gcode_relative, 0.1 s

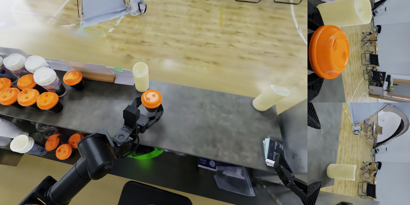R 377 -346 181, 94 23 -26, 24 -97 1, 95. L 489 142 77, 94 -20 -26, -20 -98 0, 73. Camera 162 52 678, 46 12 -88, 26 -97 0

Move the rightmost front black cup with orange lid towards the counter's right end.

T2 G91 G1 X7.2 Y-24.0 Z-0.7 A0.0 B0.1 C-3.5 S69.8
